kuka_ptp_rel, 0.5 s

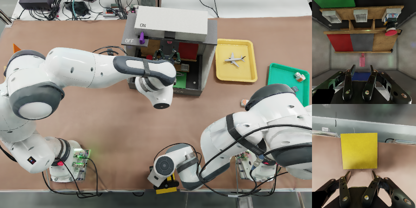R joints 79 27 17 -131 -20 156 -76, -83 -8 5, 0 0 -100, -14 99 0, 70. L joints -42 26 -24 -111 113 113 46, 500 -37 293, 98 -12 -18, 13 99 1, 51. Camera -88 16 1042, 35 1 -94, 0 -100 -1

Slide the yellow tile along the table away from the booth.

R: PTP_REL {A1 1.42, A2 -0.17, A3 0.18, A4 -0.18, A5 -0.10, A6 -0.02, A7 1.71}
R: GRIP(70.0)
L: GRIP(51.5)
